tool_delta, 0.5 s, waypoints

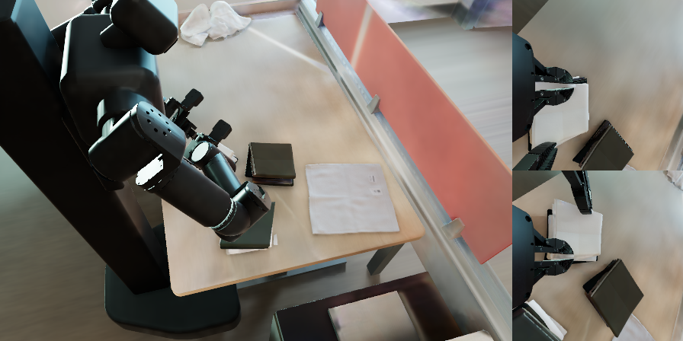R -132 1046 779, 18 90 39, 79 10 -60, 11. L -218 1049 911, 32 91 27, 73 -6 -68, 10. Camera 1122, 0 81 59, 100 0 0

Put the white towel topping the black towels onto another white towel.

R495505507499499501519 L499499507500500500521
